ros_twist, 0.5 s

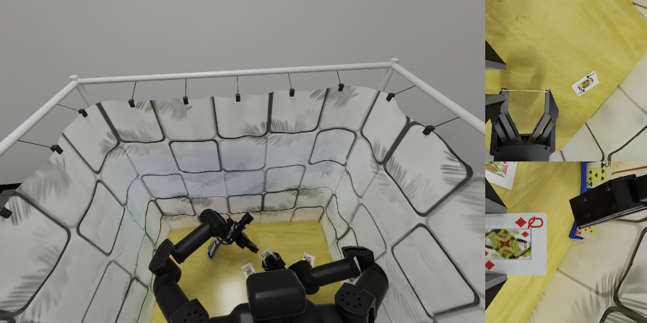R 330 -66 137, 79 22 -58, 44 -86 26, 62. L 369 9 197, -26 -66 -71, -79 -28 54, 26. Camera -64 75 1297, 70 -4 -72, -9 -100 -3

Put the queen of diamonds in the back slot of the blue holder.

right_twist: {linear: {x: -0.002, y: -0.002, z: -0.003}, angular: {x: 0.00, y: 0.01, z: 0.00}}
right_gripper: {position: 0.057}
left_twist: {linear: {x: -0.018, y: -0.057, z: -0.022}, angular: {x: -0.04, y: 0.05, z: -0.09}}
left_gripper: {position: 0.028}
